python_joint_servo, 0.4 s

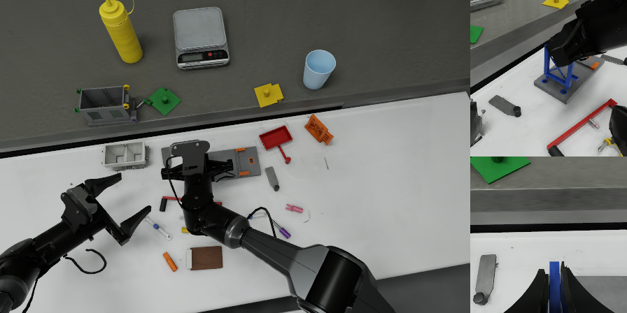R joints 50 130 -102 -62 44 89, 466 51 103, 80 1 -60, 0 -100 -1, 7. L joints 14 99 -43 87 -63 -42, 370 203 146, 56 -75 -36, -80 -60 -1, 97. Camera 161 1 794, 38 -5 -92, -14 -99 0
right.servo_j([0.870, 2.266, -1.772, -1.082, 0.773, 1.545])
right.gripper.move(0.007)
left.servo_j([0.250, 1.722, -0.757, 1.512, -1.096, -0.740])
left.gripper.move(0.097)

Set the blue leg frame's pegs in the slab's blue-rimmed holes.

right.servo_j([0.869, 2.275, -1.766, -1.088, 0.764, 1.561])
right.gripper.move(0.000)
left.gripper.move(0.098)
